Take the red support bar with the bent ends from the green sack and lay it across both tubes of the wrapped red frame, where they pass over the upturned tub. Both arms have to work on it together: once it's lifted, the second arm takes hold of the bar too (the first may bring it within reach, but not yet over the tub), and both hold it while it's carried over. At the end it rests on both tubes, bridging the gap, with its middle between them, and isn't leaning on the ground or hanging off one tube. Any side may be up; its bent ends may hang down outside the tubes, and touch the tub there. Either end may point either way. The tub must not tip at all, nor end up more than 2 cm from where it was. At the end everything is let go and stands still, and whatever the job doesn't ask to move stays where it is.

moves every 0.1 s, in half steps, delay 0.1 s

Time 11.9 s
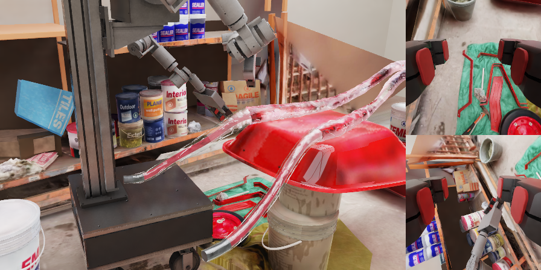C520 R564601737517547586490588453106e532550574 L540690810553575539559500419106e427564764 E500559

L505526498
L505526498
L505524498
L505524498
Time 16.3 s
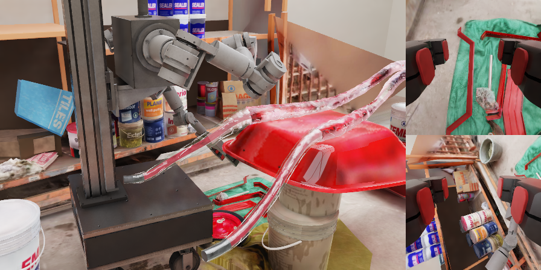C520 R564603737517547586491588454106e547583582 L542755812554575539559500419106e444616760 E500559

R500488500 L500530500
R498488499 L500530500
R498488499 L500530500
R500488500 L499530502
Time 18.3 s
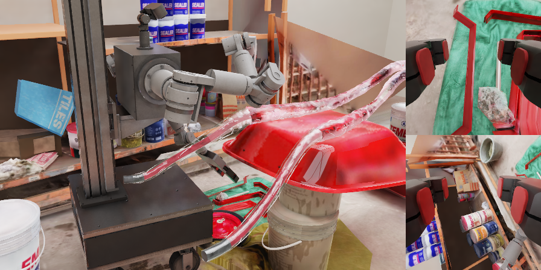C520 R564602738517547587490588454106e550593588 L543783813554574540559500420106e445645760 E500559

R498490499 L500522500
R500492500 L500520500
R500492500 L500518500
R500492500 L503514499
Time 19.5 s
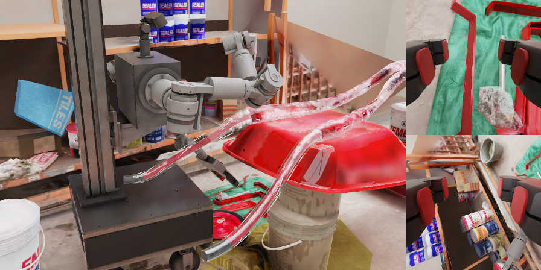C520 R564601738517547587490588454106e550594590 L543792813554574540559500420106e446652760 E500559

L502506501e497508503
L498506499
L501506498
L503506499
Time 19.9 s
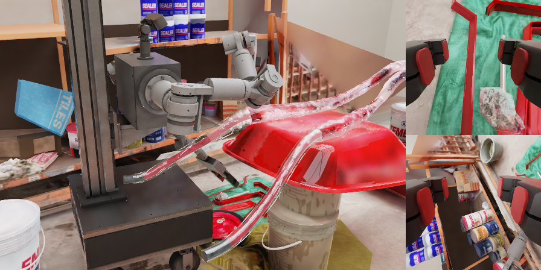C520 R564601738517547587490588454106e549594591 L544793813554574540559500420106e446654760 E500559

L502506501
L502506501
L500506500
L498506499
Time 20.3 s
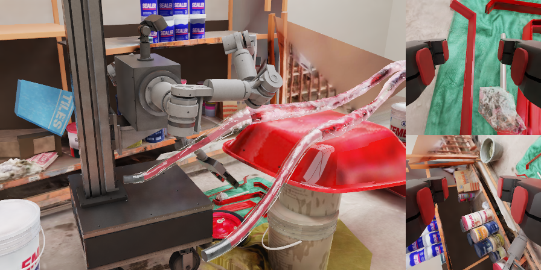C520 R564601738517547587490588454106e549595591 L544794813554574540559500419106e446654760 E500559

L500506500
L499506502
L500506500
hold
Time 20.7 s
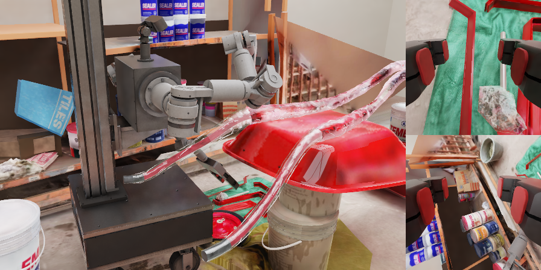C520 R564601738517547587490588454106e549595591 L544795812554574539559500419106e447655760 E500559

hold
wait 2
L501502503500500500460
L501504503500500500460
L501504503500500500488
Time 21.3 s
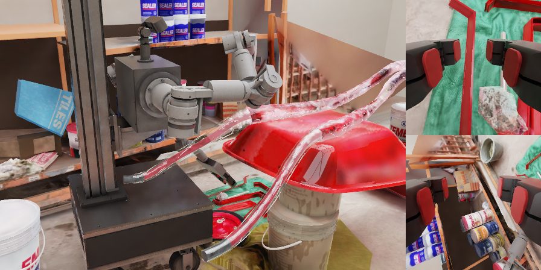C520 R564601738517547587490588454106e549595591 L544795813554574539559500419062e447656760 E500559

L501504503499500502489
L500504504499500502511
L499504506e492510508
L501506503500500500505e489512506
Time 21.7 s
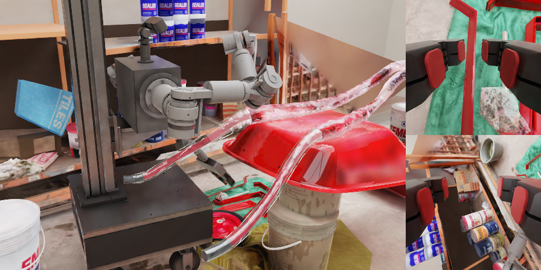C520 R564601738517547587490588454106e549595591 L544796814553575539559501419045e448656760 E500559

L500504504501498498505
L498506504
L501506503
L501506503
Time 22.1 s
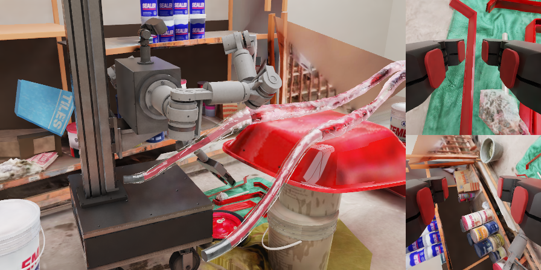C520 R564601738517547587490588454106e549595591 L545796814554574540559500420044e447657761 E500559

L501504503499500502506
L500504504
L501504503
L501504503
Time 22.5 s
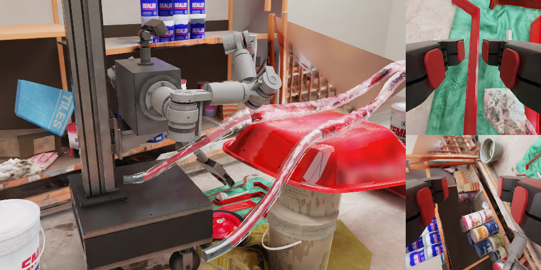C520 R564601738517547587490588454106e549596592 L543798815553575540560501420045e447658761 E500559

L501504503500500500506
L498504504
L500506500
L500506500
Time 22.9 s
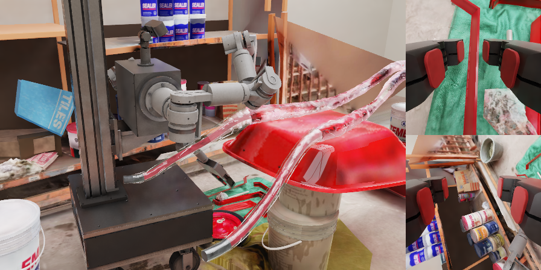C520 R564601738517547587490588454106e549596592 L544798815553575540559501420045e448658761 E500559

L500506500500502500507
L502506501
L500506500
L500506500
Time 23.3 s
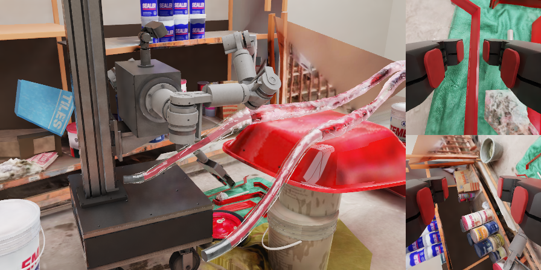C520 R564601738517547587490588454106e548596592 L544799816553575540559501419046e447659761 E500559

L499506502500500500507
L500506500
L500506500
L500504500
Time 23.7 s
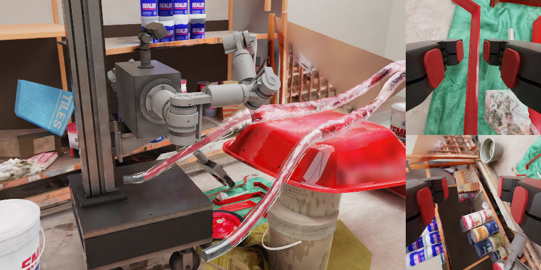C520 R564601738517547587490588454106e548596592 L544800816553575540559501419046e447660761 E500559

L500506500
L500506500
L500506500
L500506500
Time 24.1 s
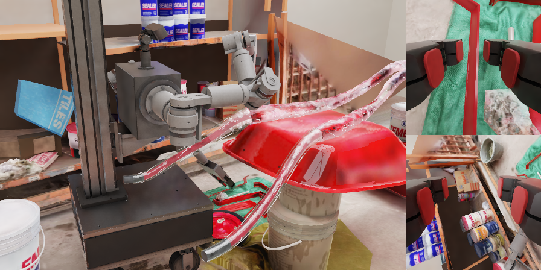C520 R564601738517547587490588454106e548596592 L544801815553575539559500419047e448661761 E500559

L500506500500500500505
L500506500
L500506500
L500506500
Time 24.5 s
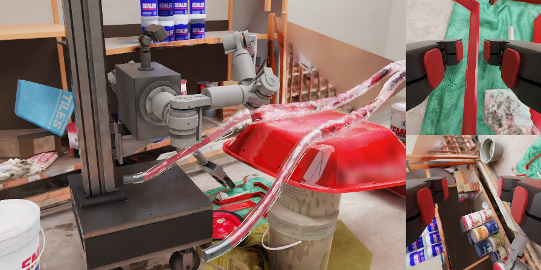C520 R564601738517547587490588454106e548597593 L544802815553575539559500419047e448662761 E500559

L500504500
L500504500500500500505
L500506500
L499506502
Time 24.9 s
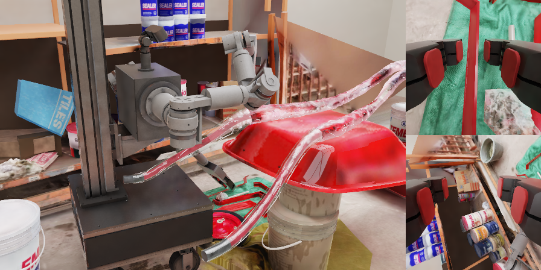C520 R564601738517547587490588454106e548597593 L544803815553575539559500419048e448663761 E500559

L500504500
L500506500500500500505
L500506500
L500504500
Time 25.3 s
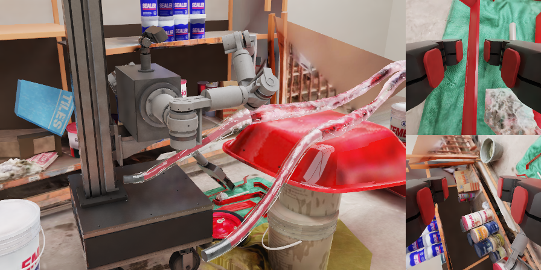C520 R564601738517547587490588454106e548597593 L544804815553575539559500419047e448664761 E500560

L500506500500500500506
L502506501
L502506501
L500506500
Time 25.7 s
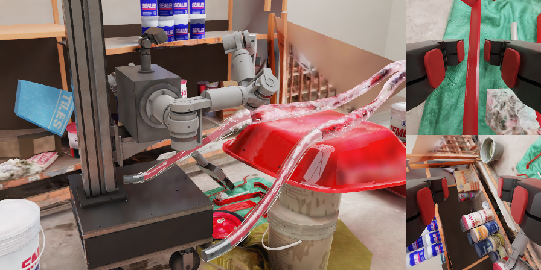C520 R564601738517547587491588454106e547597594 L544805816553575539559500419049e448665761 E500559

L500500500
L500500500500500500500
L501502487
L500500496
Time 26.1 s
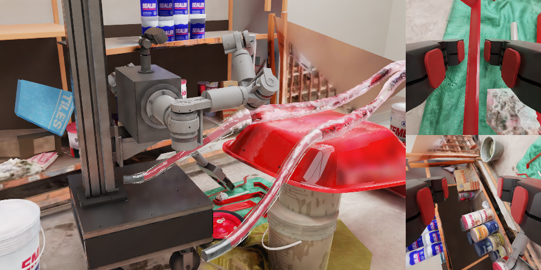C520 R563601739516547587491588454106e548597594 L544805815553575539559501419050e447665761 E500559

L498498499500500500479
L498498499500500500478
L498502499500500500490
L501502498500500500491
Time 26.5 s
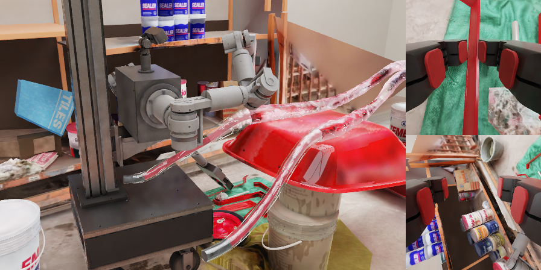C520 R563600739516547587491588454106e548597594 L543805816553575540559501419021e447665761 E500559

L501506498
L500506500500500500493
L500500500 B500500500
L500500500500500500516
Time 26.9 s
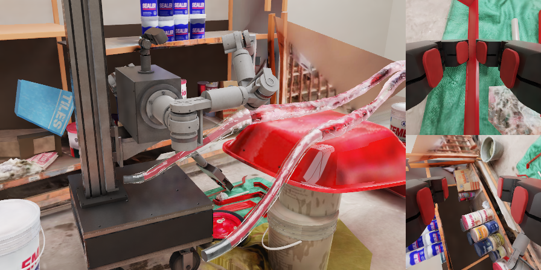C520 R563600739516547587491588454106e547597594 L543806815553575540558502419009e447665761 E500559

L498500499502502501509
L496490500
L492488503
L496494500500500500509
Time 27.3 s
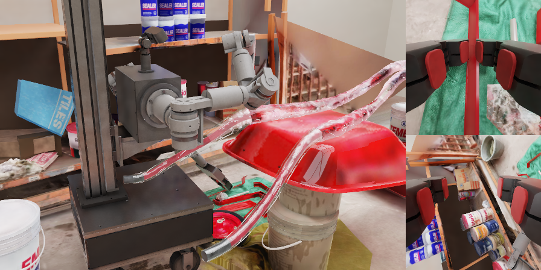C520 R562600739516547587491588454106e548597595 L542805814553575539558502419022e446665761 E500559

hold
Le426552517
Le425552516
R500506500 L491496509e448532509
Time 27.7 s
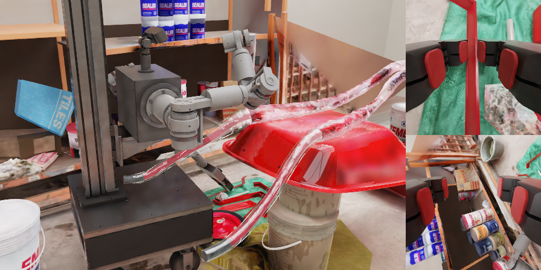C520 R563600739516547587491588454106e547596594 L544805813554575539556502417022e443667762 E500560

L489500506499498502507
L497502501500500500509
L499502502500500500512
L502498501500500500513
